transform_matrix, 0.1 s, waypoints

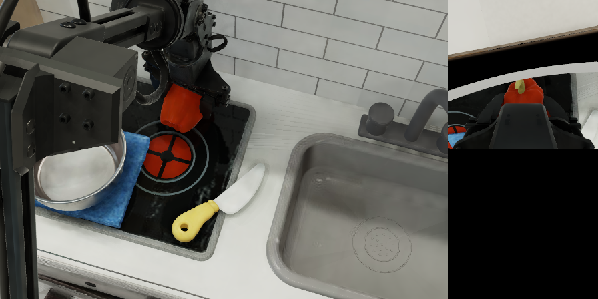R 354 6 35, 6 1 -100, -17 -99 -2, 46. Camera 6 -145 648, 43 14 -89, 30 -95 0
matrix: 0.984 -0.167 0.061 0.354 -0.169 -0.986 0.014 0.006 0.058 -0.024 -0.998 0.035; gripper: 0.046

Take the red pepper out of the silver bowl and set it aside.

matrix: 0.988 -0.151 0.021 0.349 -0.152 -0.988 0.009 0.009 0.020 -0.012 -1.000 0.033; gripper: 0.056
